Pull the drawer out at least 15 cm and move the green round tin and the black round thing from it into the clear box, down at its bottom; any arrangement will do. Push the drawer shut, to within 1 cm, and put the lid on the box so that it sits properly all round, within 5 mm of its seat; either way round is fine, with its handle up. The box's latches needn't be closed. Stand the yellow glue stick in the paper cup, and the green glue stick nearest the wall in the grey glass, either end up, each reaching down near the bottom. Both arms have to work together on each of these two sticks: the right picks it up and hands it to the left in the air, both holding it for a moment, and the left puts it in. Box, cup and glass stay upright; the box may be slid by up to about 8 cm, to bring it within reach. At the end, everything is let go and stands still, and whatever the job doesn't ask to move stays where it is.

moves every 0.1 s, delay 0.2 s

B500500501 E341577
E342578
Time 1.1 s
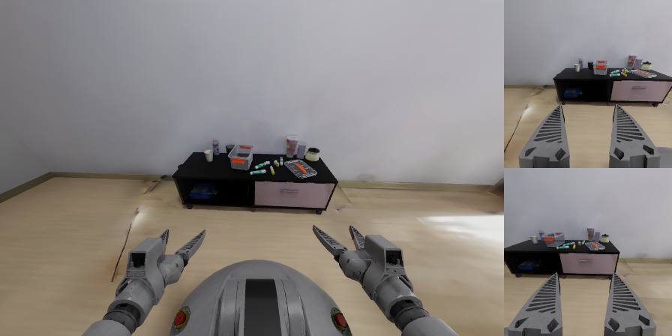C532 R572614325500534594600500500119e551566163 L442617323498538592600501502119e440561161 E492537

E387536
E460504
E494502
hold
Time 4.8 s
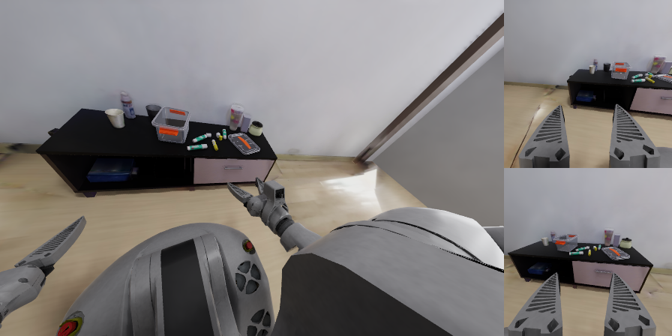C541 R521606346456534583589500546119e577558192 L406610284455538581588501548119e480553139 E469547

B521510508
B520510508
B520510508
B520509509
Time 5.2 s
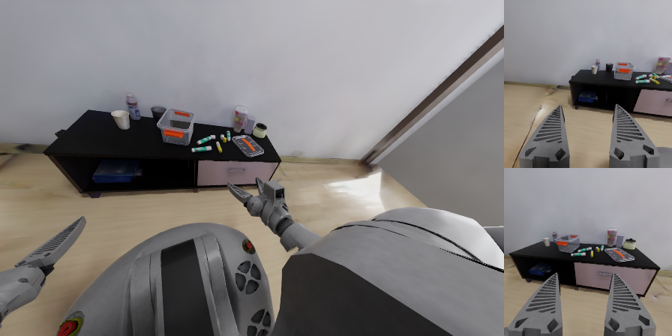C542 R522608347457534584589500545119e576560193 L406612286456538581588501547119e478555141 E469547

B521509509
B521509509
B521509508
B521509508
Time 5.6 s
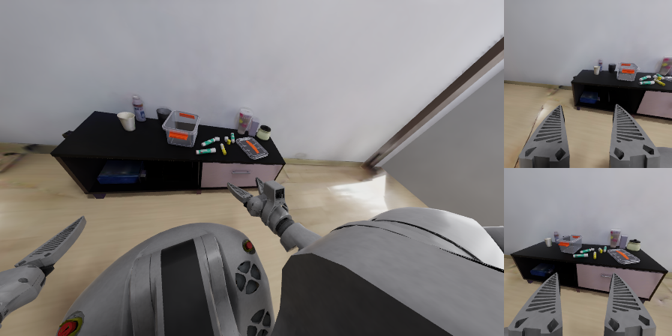C541 R524611349457534583589500546119e580563196 L409614287456538581588501548119e482558142 E469547

B521510508
B521510508
B521510509
B521509509
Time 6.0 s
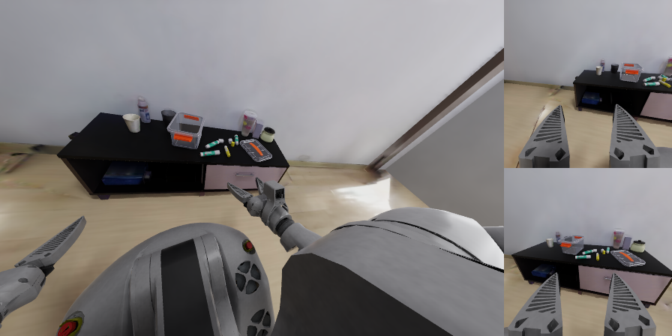C541 R521607348457534583589500546119e576558194 L405610286456538581588501547119e478554141 E469547

B521509509
B520509508
B520509508
B520509508
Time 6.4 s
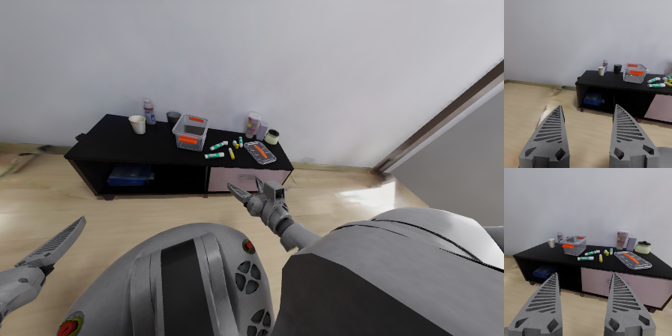C542 R519607347457534584589500545119e574559192 L404611285456538581588501547119e476554140 E469547

B521509509
B521509509
B521509508
B521510508
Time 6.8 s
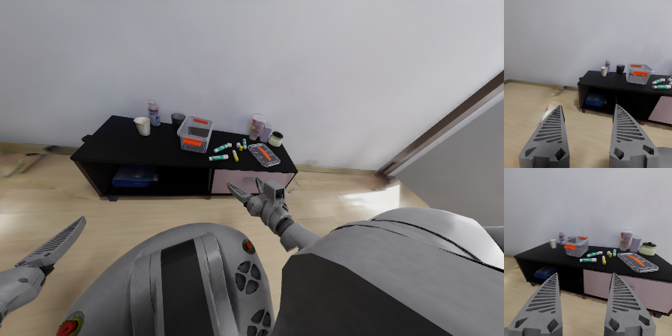C541 R522608347455534583588500547119e580560194 L408612284454538580587501549119e484555140 E469547

B521510508
B521510509
B521509509
B521509509
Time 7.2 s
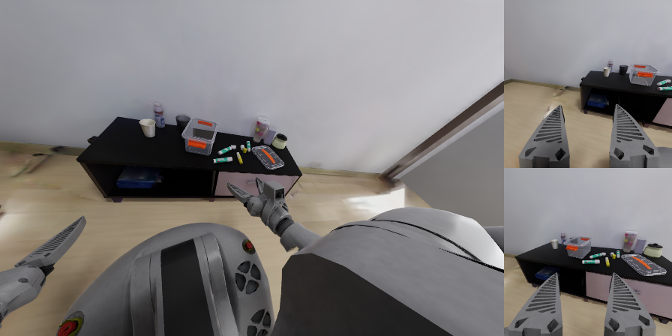C540 R520611350458534584589500545119e574563195 L404614290457539582589501546119e476558144 E469547

B521509508
B521509508
B521509508
B521509509
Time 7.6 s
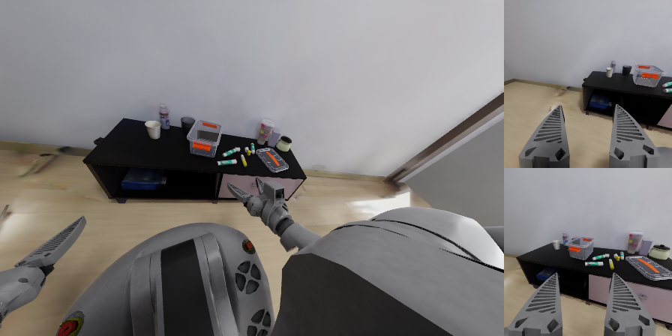C541 R521604348456534583589500546119e577556194 L406608286455539581588501548119e480551141 E469547

B520509509
B520509508
B520509508
B521509508
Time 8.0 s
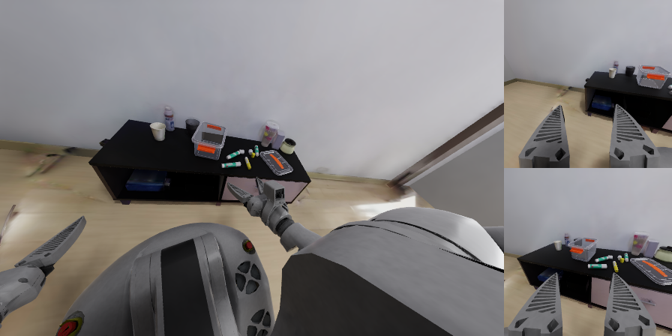C540 R520601351458534584589500545119e574553197 L404604290457539581588501547119e476548145 E469547

B521509508
B521509509
B521509509
B521509509
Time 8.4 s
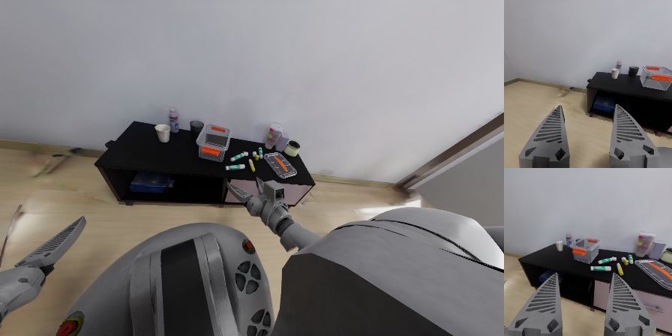C541 R520607347457534583589500546119e575559193 L404610285456539581588501547119e477554140 E469547

B521509508
B521509508
B521509508
B521509508
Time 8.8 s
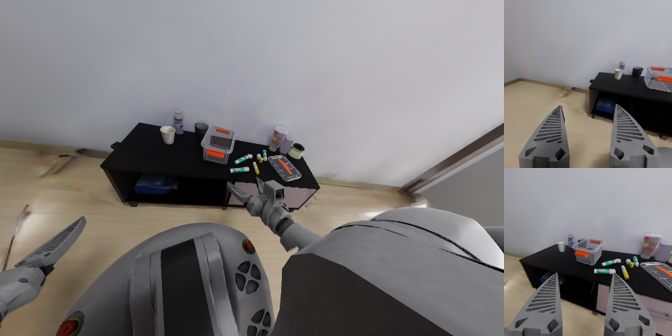C542 R520607349457534584589500546119e575559195 L405611287456539581588501547119e478554142 E469547

B521509509
B521509509
B521510509
B521509508
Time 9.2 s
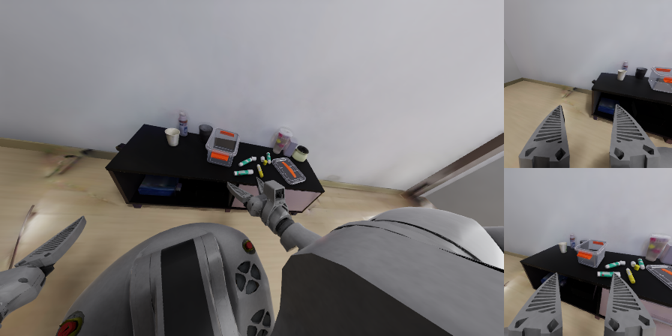C541 R520608348456534583589500546119e576560194 L405611286455539581588501548119e479555141 E469547

B521509508
B521509508
B521509509
B521509509
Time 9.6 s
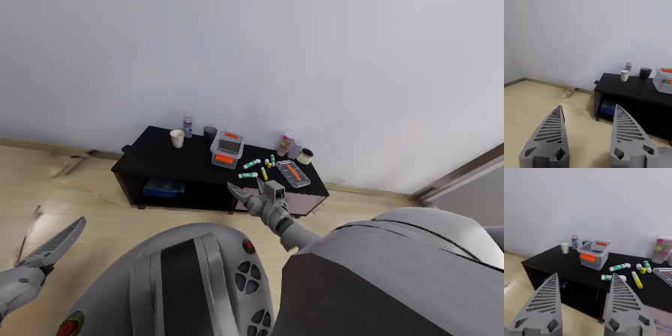C540 R523604351458534584590500545119e577556196 L407608291457539582589501546119e478551144 E469547

B521509509
B521509508
B521509508
B521509508
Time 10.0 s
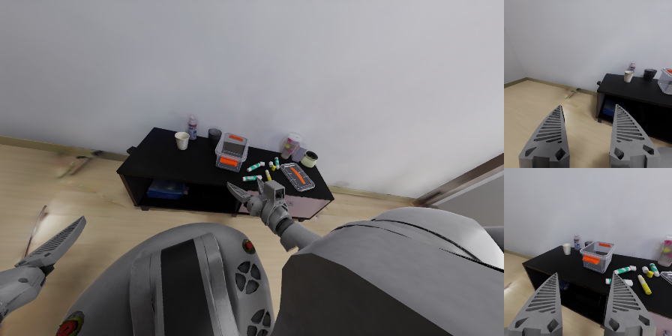C541 R521607349457534583589500546119e577559195 L406611287456539581588501547119e479554142 E469547

B521509508
B521509509
B521509509
B521509509
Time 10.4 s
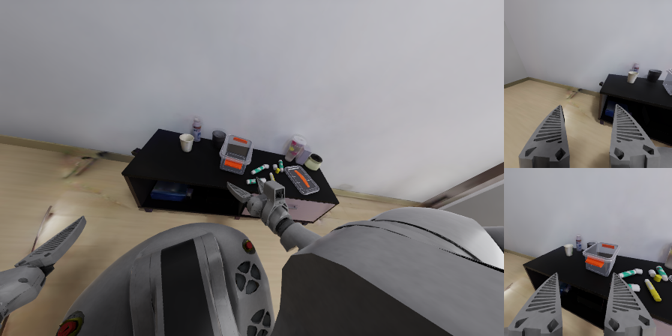C541 R520607349457534583589500546119e576559195 L405610287456539581588501548119e478554142 E469547

B521509508
B521509508
B521509508
B516507506
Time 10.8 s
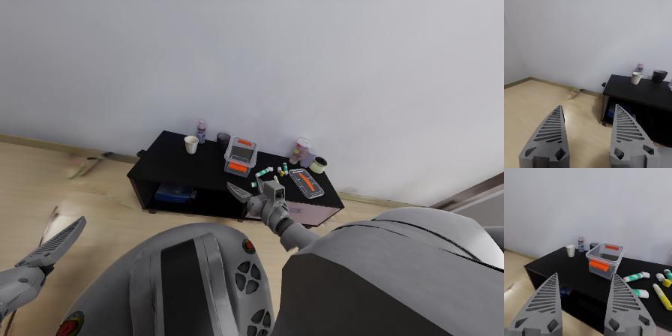C541 R521607347458534584589500545119e575559193 L405610287457539581589501546119e477554141 E469547

B511505504
B507503502
hold
hold
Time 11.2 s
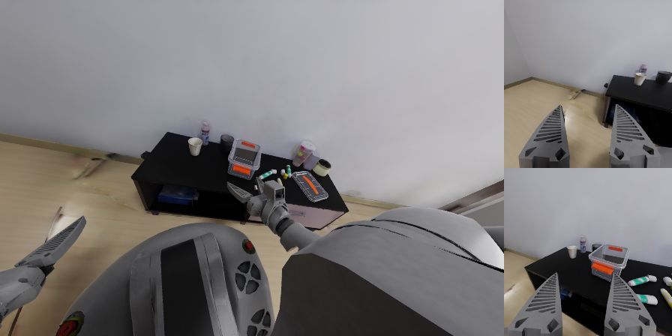C541 R521606348457534583589500546119e576558194 L406610286456539581588501547119e479553141 E469547

hold
hold
R506503499501500498460
R512507499501500495460
R522514497502499490460
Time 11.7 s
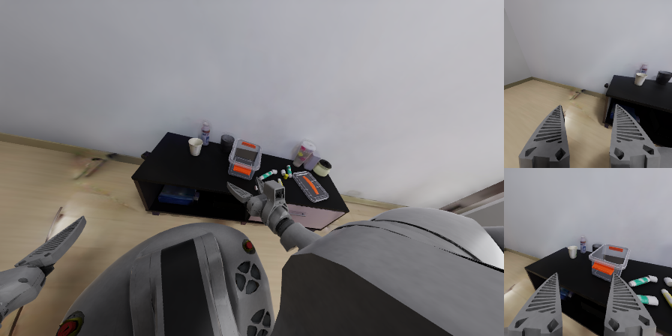C541 R524605348458534584589500545099e578556194 L407608287456539581588501547119e479552142 E469547

R530518496503499487460
R526517495502500489463
R526517495502500489487
R530518496503499488500
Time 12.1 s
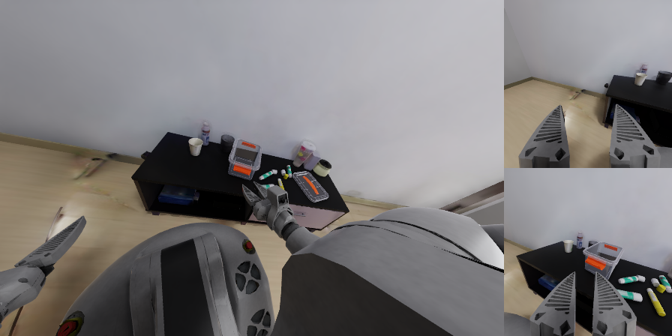C541 R533611347462537585588486545029e580554193 L407608287456539581588501547119e479552142 E469547

R530519495502499488500
R530519495502499487500
R531519495503499486500
R530518495503499488500
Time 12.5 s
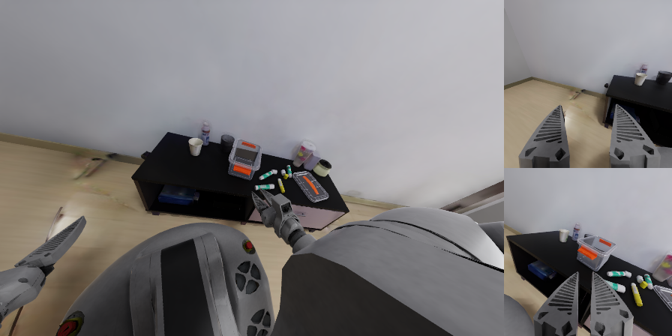C541 R544618346468540586584469545028e583551193 L407608287456539581588501547119e479552142 E469547

R530518495502499488500
R531519495503499487500
R529518495503500487500
R530518495502500487500
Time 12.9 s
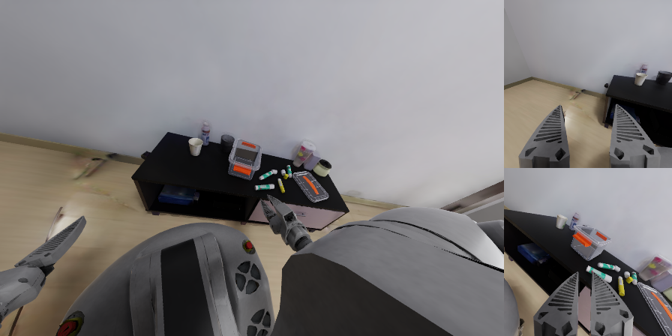C541 R556625344475542587576453545028e585550193 L407608287456539581588501547119e479552142 E469547

R531518495502499487500
R530518495503499488500
R529518496503499488500
R530518497503499487500
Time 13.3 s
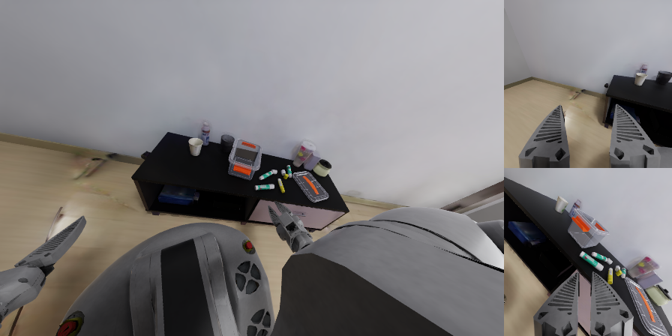C541 R569632342482543589566439543028e586550194 L407608287456539581588501547119e479552142 E469547

R528516498503499488500
R528516497503499488500
R530517497503499487500
R528517498503499488500
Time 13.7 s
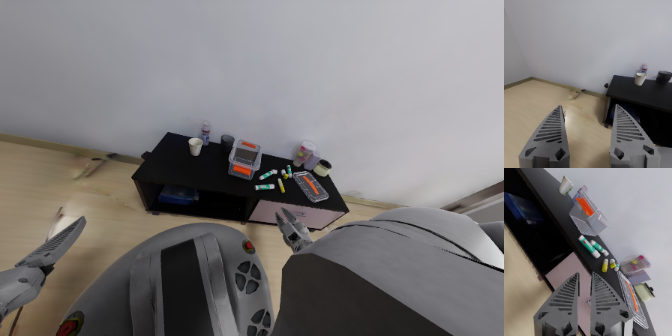C541 R580640341489542590553426541028e587552195 L407608287456539581588501547119e479552142 E469547

R528517498503499488500
R529517498503499488500
R528516498503499488500
R528517501503499488500
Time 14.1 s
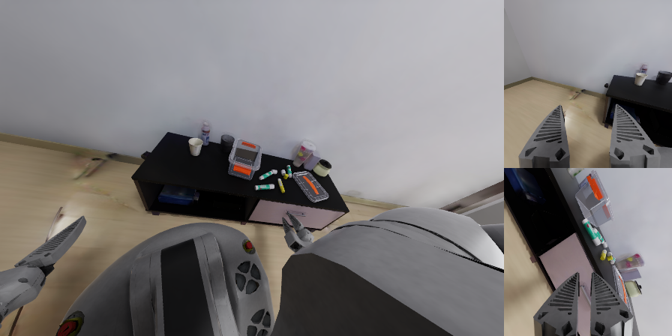C541 R593647339496540592539416539028e589556198 L407608287456539581588501547119e479552142 E469547

R530518503503499488500
R528517504503499488500
R527518509503499489500
R527519515503499489500
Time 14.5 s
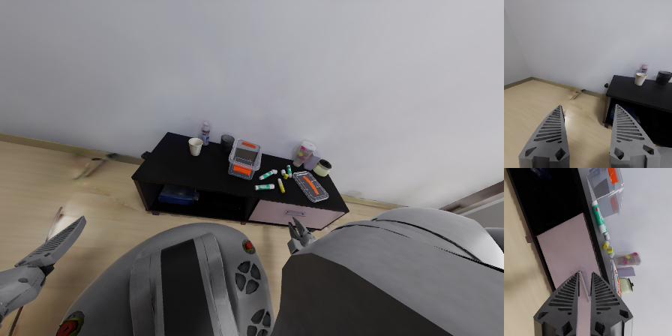C541 R604654339501537593524410536028e590562202 L407608287456539581588501547119e479552142 E469547

R527518517503500489500
R524517521502500490500
R521516523502499491500
R518513522502499492500
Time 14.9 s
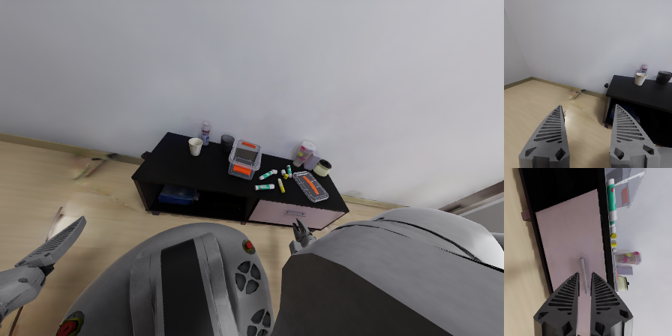C541 R614663344506534594510406533028e591571209 L407608287456539581588501547119e479552142 E469547

R512508515502500495500
R506505515
R502505515
R500504515
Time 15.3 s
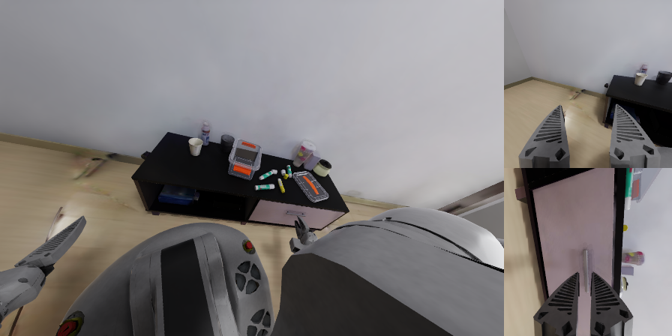C541 R620667351508531595503405531028e592577216 L407608287456539581588501547119e479552142 E469547

R501504512
R501503510
R501503508
R501502507
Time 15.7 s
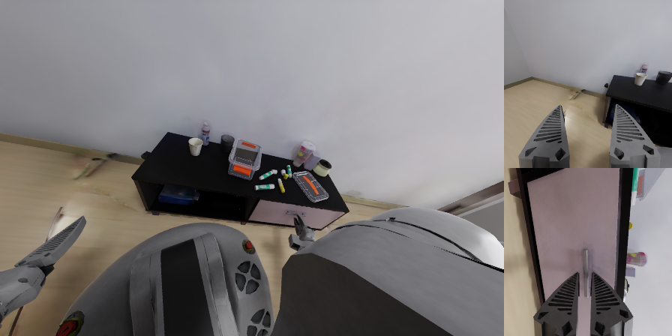C541 R620668356507531595502405531028e593580220 L407608287456539581588501547119e479552142 E469547

R501502506
R501502506
R501502505
R500502504
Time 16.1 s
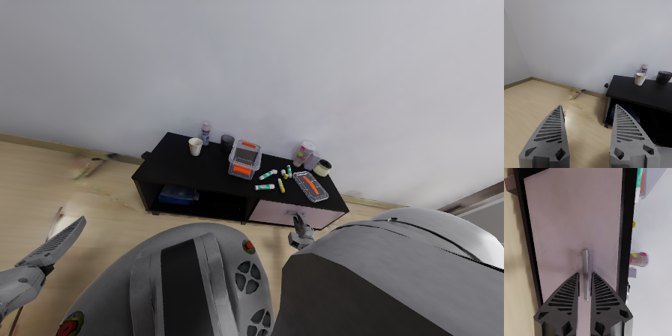C541 R620669358508531595502405531028e593581222 L407608287456539581588501547119e479552142 E469547

R499501502
hold
hold
hold
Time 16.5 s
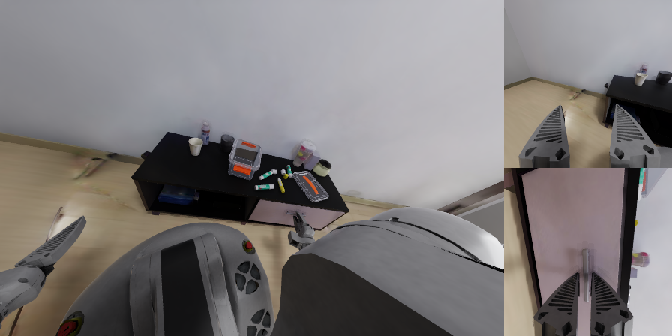C541 R621669359508531595502405531028e593582223 L407608287456539581588501547119e479552142 E469547

R500501501500500500472
R499500501500500500472
R499501500500500500488
R500501500500500500488
R499501500500500500488
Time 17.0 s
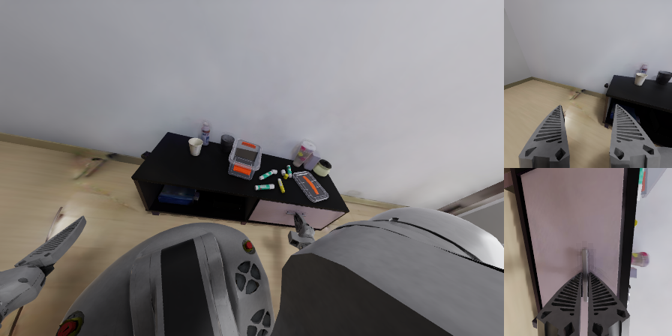C541 R621669359508530595502405530013e593581222 L407608287456539581588501547119e479552142 E469547

hold
R500501494
R500501489
R500501475
R500501464
R499501471
R499501471
R499501466
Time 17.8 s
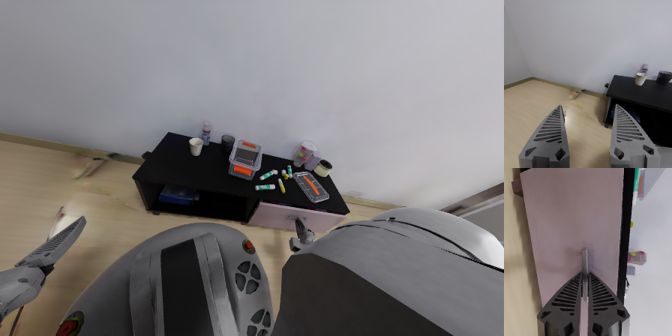C541 R621669349508530595502405530013e592579218 L407608287456539581588501547119e479552142 E469547

R499501468
R499501467
R499501463
R499501467
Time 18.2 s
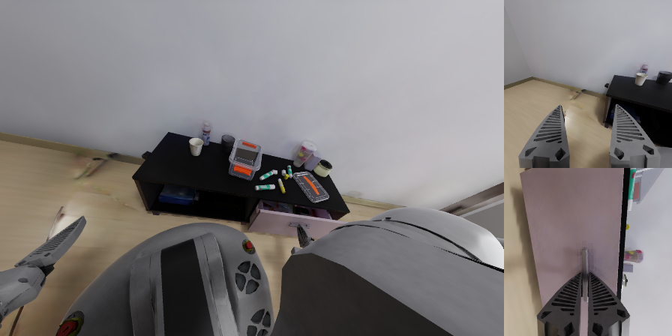C541 R622669338508530595502405530013e591575213 L407608287456539581588501547119e479552142 E469547

R499501467
R499501463
R499501467
R499501467
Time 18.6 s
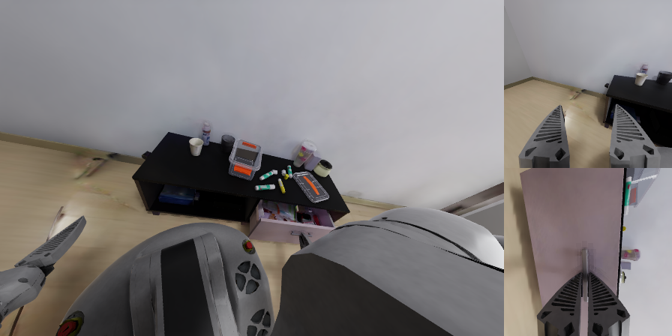C541 R622669325508530595502405530013e590571209 L407608287456539581588501547119e479552142 E469547

R499501463
R499501468
R499501478e490499493
R499501485e489501494
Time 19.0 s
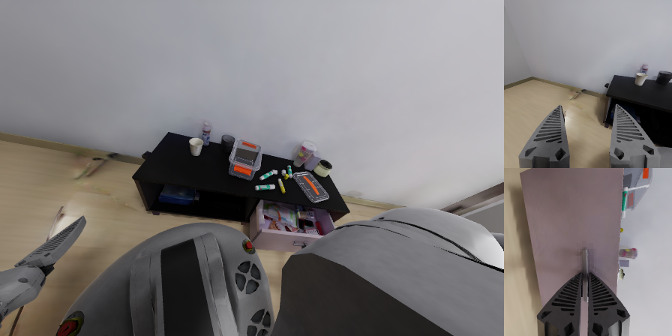C541 R622669313508530595502405530013e588569206 L407608287456539581588501547119e479552142 E469547

R498501491499500500524
R498501497499500500524
R498495486500499500520
R500489473
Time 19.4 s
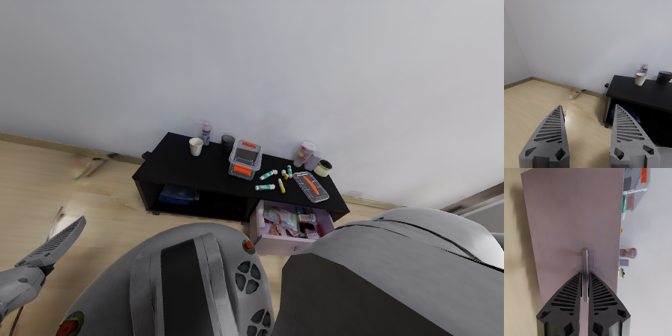C541 R621669310508531595502405531032e586567203 L407608287456539581588501547119e479552142 E469547

R514483480496501495500e493478482
R529477493492502490500e494471479
R541470504491504487500
R545470509491504486500
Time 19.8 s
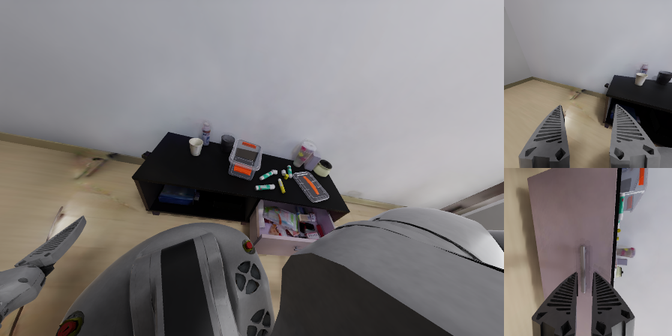C541 R627663305511534593497406535035e585562199 L407608287456539581588501547119e479552142 E469547

R547468512491504485500
R548468513491504485500
R547469514492504486500
R545470514492504486500
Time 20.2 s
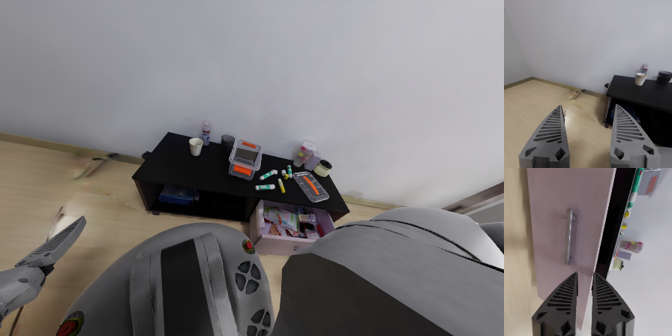C541 R645652311524543587481414547035e587552195 L407608287456539581588501547119e479552142 E469547

R537475515493506489540
R531478515495507492540e509493502
R518486511498505495540e507496502
R515489512499508497522
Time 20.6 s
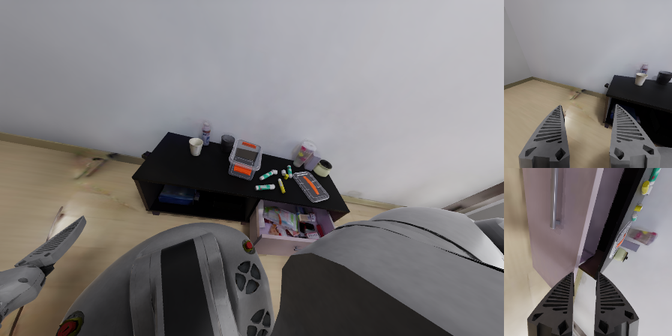C541 R661643317538547580474423558071e590548195 L407608287456539581588501547119e479552142 E469547

R517491514499512499511
R512491520503515501500
R509493521505517503500
R505497521505518504500
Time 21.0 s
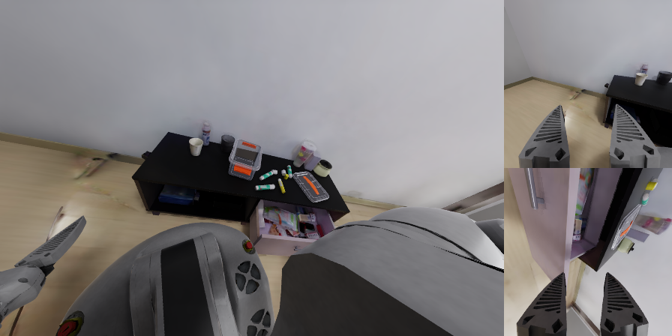C541 R668639322551547572482424562092e590552197 L407608287456539581588501547119e479552142 E469547

R504497522505518504500
R504496523505518504500
R504495524506518504500
R504495524506518504500
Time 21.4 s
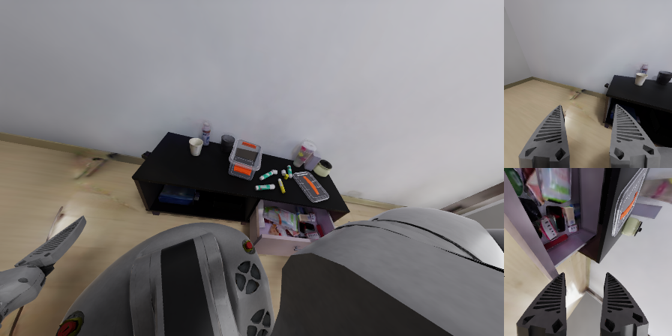C541 R671639329566547559503420560093e588567205 L407608287456539581588501547119e479552142 E469547

R504496524506518504500
R504496524506519503500
R504496524505519503500
R505495525506518504500
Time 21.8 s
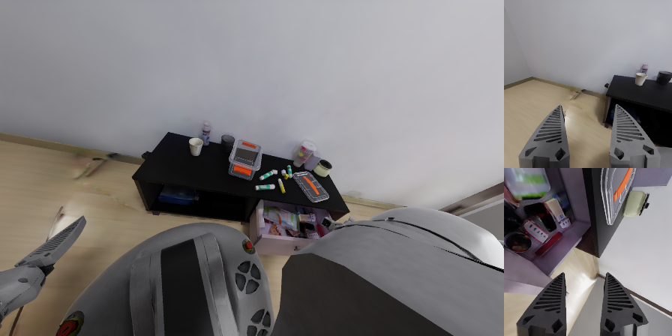C541 R674639336577548542523418552093e587583221 L407608287456539581588501547119e479552142 E469547

R505494525506518504500e486533564
R503496523506518504500e476531566
R501500521506518505500
R497501515505517507500
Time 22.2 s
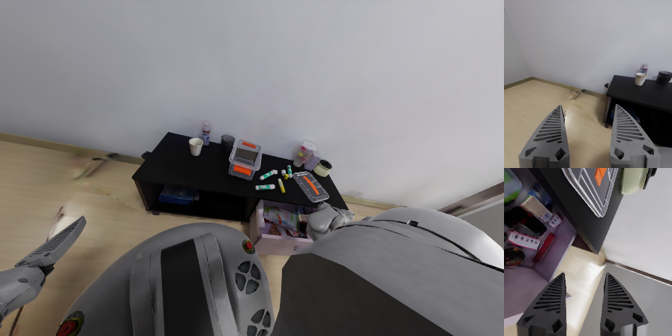C541 R676638344583550524539417539093e585595245 L407608287456539581588501547119e479552142 E469547

R493502511505516509500e470513555
R487506505505514511500e458512547
R475518500504512514500
R470520494503510515500
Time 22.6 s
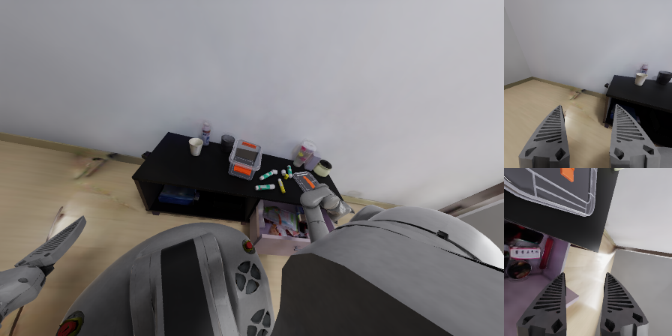C541 R675639347580559509556420523093e572601268 L407608287456539581588501547119e479552142 E469547

R463525493503509517500e420493553
R471518499503505512500e445490538
R470516502503504512500
R472516491503507514500
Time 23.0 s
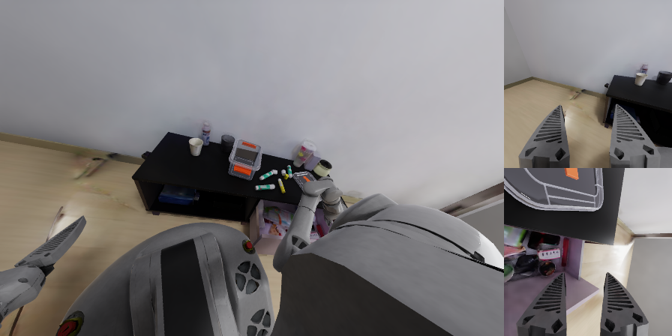C541 R665647343568573502572432512093e549601285 L407608287456539581588501547119e479552142 E469547

R477512497503505510500
R474512500503505511500e470475538
R473515489502508514500e470465549
R475510502503504510500
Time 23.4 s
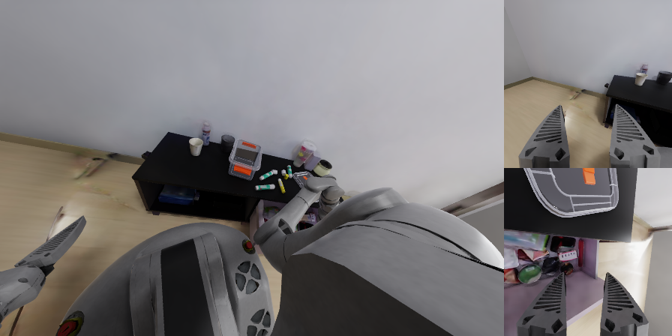C541 R658652337556583498583444502093e537594298 L407608287456539581588501547119e479552142 E469547

R477508505503503509500
R480511493502506510500e491472532
R480510495503506510500e493470534
R487504502502503506500
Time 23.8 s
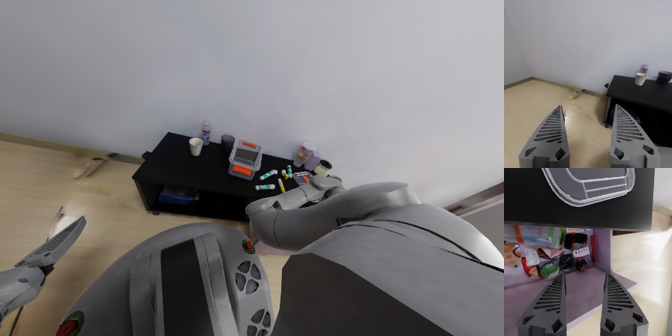C541 R649658335542591496590457493093e531584311 L407608287456539581588501547119e479552142 E469547

R491502501501502504500
R491505495501503505500e500484516
R491505494500503505500e500481519
R492501500501502504500
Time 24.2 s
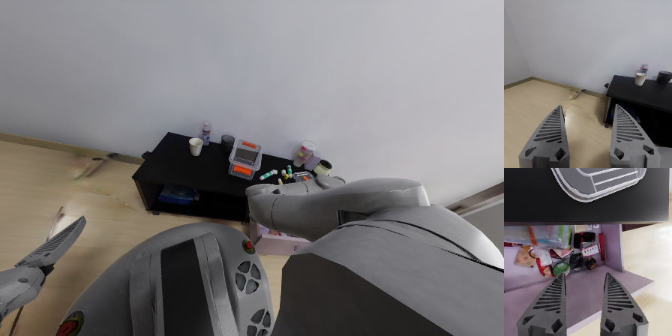C541 R644661333534594497593466488093e530577319 L407608287456539581588501547119e479552142 E469547

R494502499501502503500
R496503496500502502500e501483514
R496503496500501502500e502479518
R494501502501501503500
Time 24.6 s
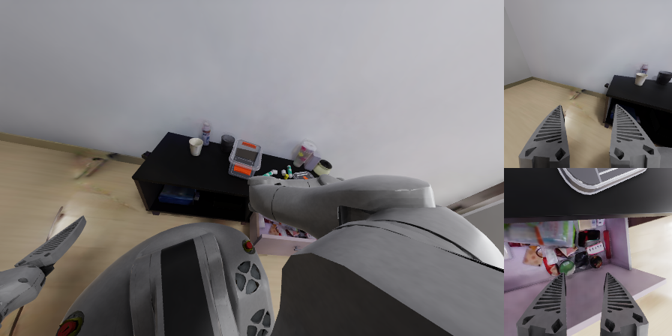C541 R641663332530595496594470485093e531572324 L407608287456539581588501547119e479552142 E469547

R495501499501501503500
R497502496e504483512
R499501497e502484511
R499498504
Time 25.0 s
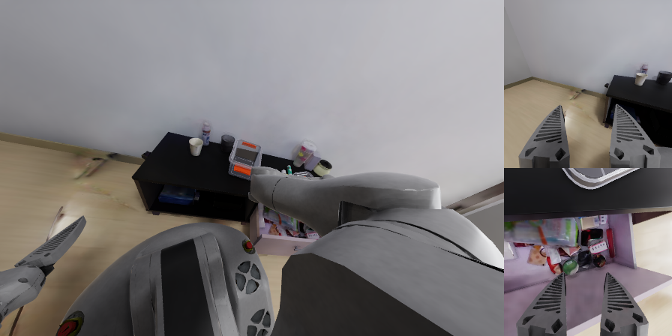C541 R640664331527596497595473484093e532567328 L407608287456539581588501547119e479552142 E469547

hold
R501499498
R501499497
R501500498
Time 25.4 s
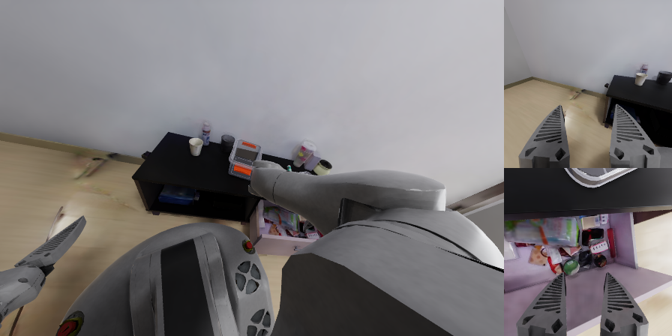C541 R639663333526596498595474484093e532564330 L407608287456539581588501547119e479552142 E469547

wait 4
R497505499499500502500
R495510499499500504500
R490521498498499509500e521491512
R486530496498498512500e531490514
